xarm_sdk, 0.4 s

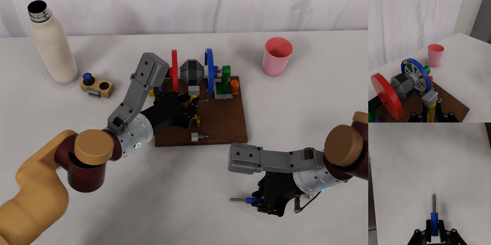R 426 -116 35, 7 40 -91, 99 -17 0, 11. L 616 -1 115, 63 -68 -37, -72 -69 4, 13. Camera 172 42 774, 51 -3 -86, -6 -100 0
right.set_servo_cartesian([425.8, -116.1, 35.5, 179.8, -24.2, 80.3])
right.set_gripper_position(137)
left.set_servo_cartesian([615.7, -0.8, 114.9, 174.3, -67.9, -41.0])
left.set_gripper_position(161)

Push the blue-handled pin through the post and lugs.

right.set_servo_cartesian([485.5, -120.7, 53.8, 173.8, -26.6, 85.9])
right.set_gripper_position(0)
left.set_servo_cartesian([615.7, -0.7, 114.8, 174.2, -67.9, -40.9])
left.set_gripper_position(0)
